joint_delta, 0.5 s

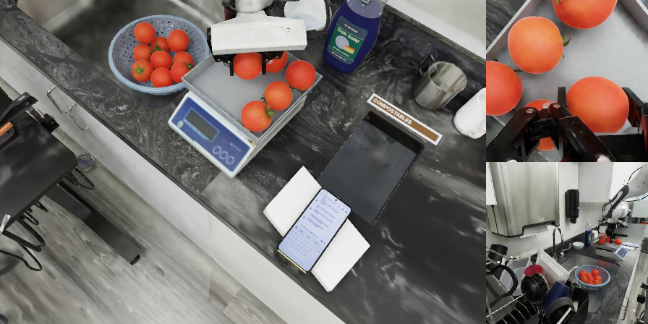R joints -36 35 -7 -98 4 137 -88, 505 -470 134, 3 -7 -100, -67 74 -7, 57. Camera 135 -717 672, 35 22 -91, 63 -78 6

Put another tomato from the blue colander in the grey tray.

R491540504528506521489460
